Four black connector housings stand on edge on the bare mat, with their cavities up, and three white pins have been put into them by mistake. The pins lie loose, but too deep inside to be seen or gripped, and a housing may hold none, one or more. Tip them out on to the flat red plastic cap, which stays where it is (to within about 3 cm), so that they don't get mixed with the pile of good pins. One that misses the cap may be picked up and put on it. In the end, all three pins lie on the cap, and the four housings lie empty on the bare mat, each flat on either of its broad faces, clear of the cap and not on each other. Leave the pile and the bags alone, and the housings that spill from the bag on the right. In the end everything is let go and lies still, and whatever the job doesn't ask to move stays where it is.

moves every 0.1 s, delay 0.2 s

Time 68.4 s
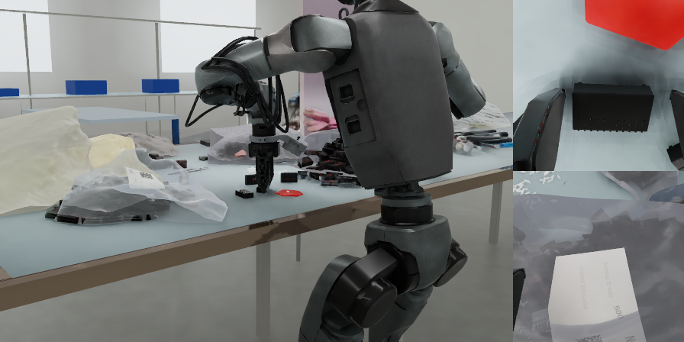C510 R565514581429560538549502587082e609509534 L502558524503600496484497401052e480499487

L498499504
L498499504
L498499504
L498499504
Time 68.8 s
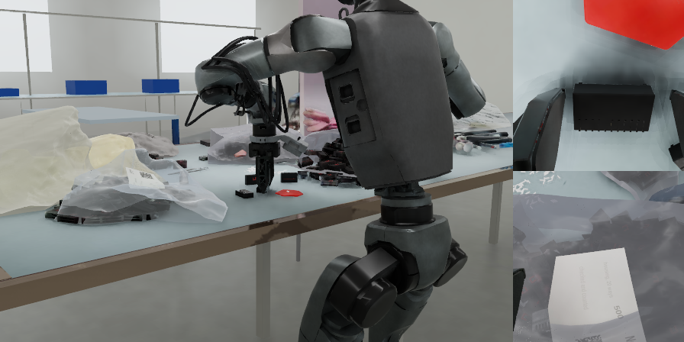C510 R565514581429560538549502587082e609509534 L502558524502600497483497402052e480499487

L498499503
L499500502
hold
hold
hold
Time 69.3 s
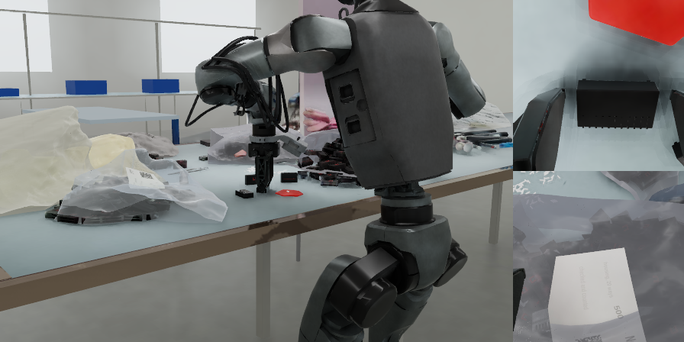C510 R565514581429560538549502587082e609509534 L501558524501600497483498402052e480499487

L500500501501500500492
L500500501501500500492
L500500500501500500484
L500500500500500500484
L500500499500500500484
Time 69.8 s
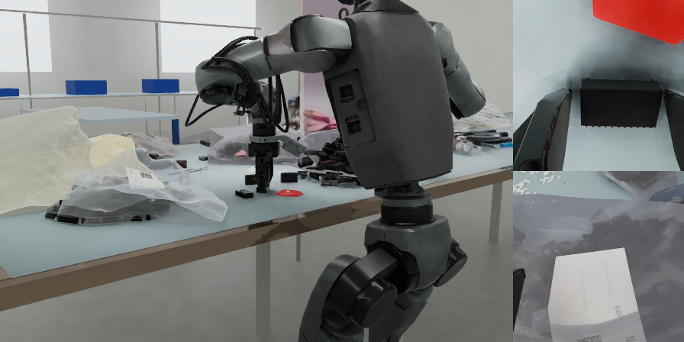C510 R565514581429560538549502587082e609509534 L501558525501600498483499402043e480499487

L500500499500499500484
L499500499500499500492
L500500499500500500492
L502497499500498500492
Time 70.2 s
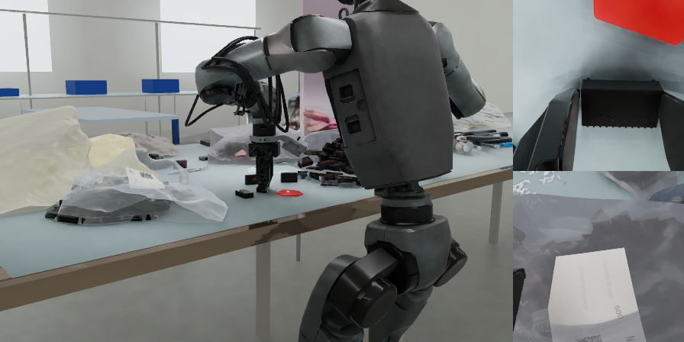C510 R565514581429560538549502587082e609509534 L502558525501600499482499402037e480499487

L505494498500497500490
L511493497500493499490
L515493496500491498490
L517494496500489498490
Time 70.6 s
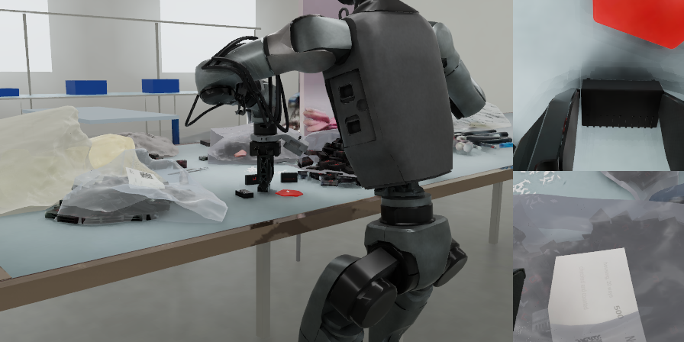C510 R565514581429560538549502587082e609509534 L502557524501600499485499401037e480499487

L516496494499489497490
L513497495499491498490
L511497495499491496490e501499503
L512498495499492494490e500500501
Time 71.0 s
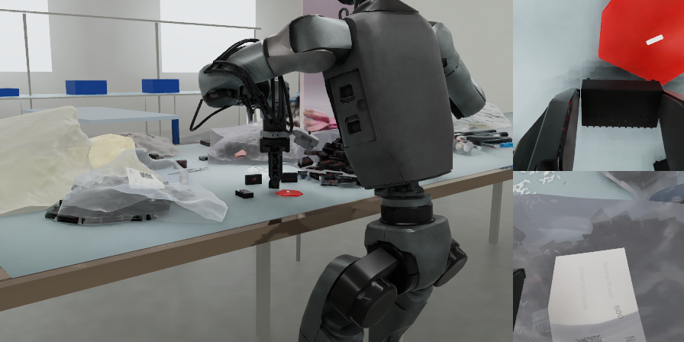C510 R565514581429560538549502587082e609509534 L508555524503600500496500400037e481500489

L513498494499493492490
L512498494499493493490
L512497495500494493490
L508498497500495496490
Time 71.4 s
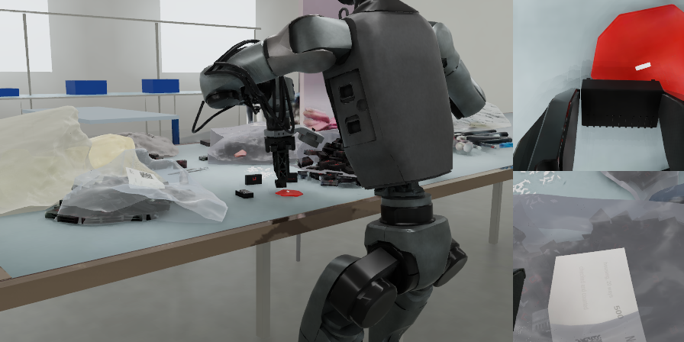C510 R565514581429560538549502587082e609509534 L511554522508600500505499400037e481501490

L508499497500496495490
L508499497500495495490
L509499496500495494490
L508498497501495494490
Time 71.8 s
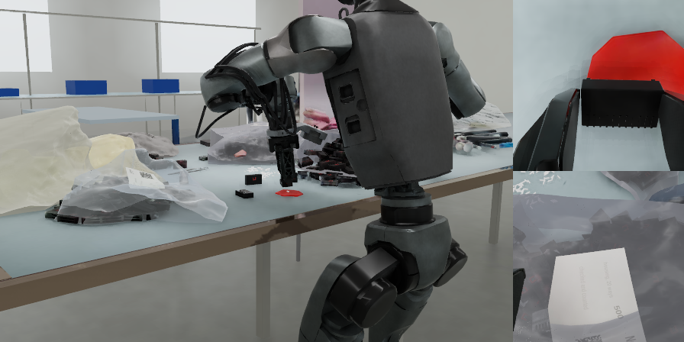C510 R565514581429560538549502587082e609509534 L514554522514599501511499401037e482503489

L508498498501496494490
L507498498500496495490
L506499498500496495490
L505500497500497497490
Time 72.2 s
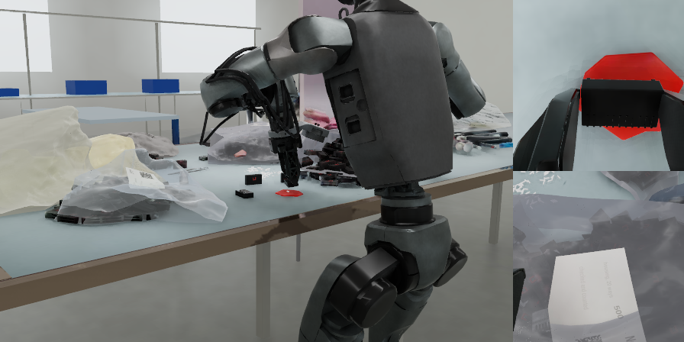C510 R565514581429560538549502587082e609509534 L517554521519598503516500401037e482505487

L506499497501494494490
L506498498502491491490
L507498498502489489490
L504496500504492485490
